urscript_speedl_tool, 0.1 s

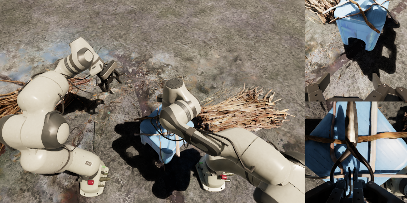R 90 885 370, 1 100 -9, 100 -1 4, 14. L -217 860 603, 48 84 -26, -47 0 -88, 88. Camera 1213, 0 86 51, 100 -1 0

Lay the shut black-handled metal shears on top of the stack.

speedl(in_tool([0.006, -0.002, 0.064, 0.00, 0.00, 0.00]), a=5) # right
rq_move(255) # right
speedl(in_tool([0.000, 0.000, 0.000, 0.00, 0.00, 0.00]), a=5) # left
rq_move(0) # left
